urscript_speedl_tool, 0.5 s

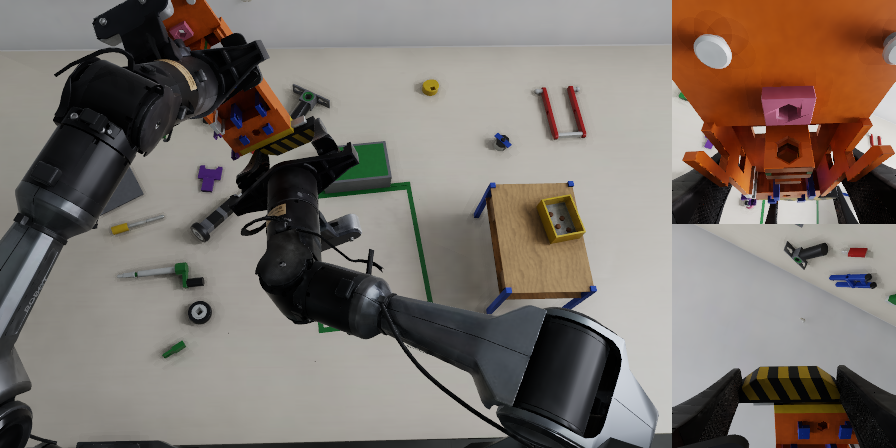R -55 614 382, -7 34 94, -89 40 -21, 79. L -135 520 414, 15 71 69, 89 -39 21, 80. Camera 850, 0 91 41, 100 0 0

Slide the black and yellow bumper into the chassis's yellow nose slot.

speedl(in_tool([0.001, -0.026, 0.000, 0.02, 0.02, -0.07]), a=5) # right
rq_move(158) # right
speedl(in_tool([0.000, 0.001, 0.001, 0.00, 0.00, -0.01]), a=5) # left
rq_move(157) # left
